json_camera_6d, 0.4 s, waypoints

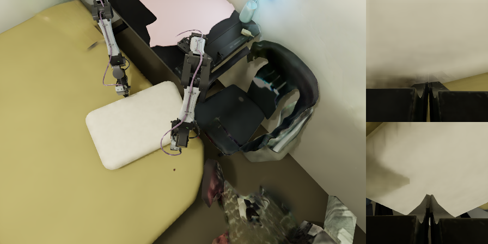R -52 24 991, -35 21 92, -94 -13 -32, 0. L -363 -148 1130, 14 93 33, -97 19 -14, 0. Camera 1111, 8 -26 -96
{"right": {"position": [-0.052, 0.024, 0.991], "rotation": [-0.056, 0.969, -0.240, -0.937, -0.134, -0.323], "gripper": 0.000}, "left": {"position": [-0.363, -0.148, 1.130], "rotation": [0.193, 0.300, -0.934, -0.972, 0.192, -0.139], "gripper": 0.000}}

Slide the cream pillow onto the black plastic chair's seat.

{"right": {"position": [-0.052, 0.024, 0.990], "rotation": [-0.055, 0.969, -0.242, -0.937, -0.134, -0.323], "gripper": 0.000}, "left": {"position": [-0.355, -0.142, 1.115], "rotation": [0.187, 0.246, -0.951, -0.969, 0.203, -0.138], "gripper": 0.000}}
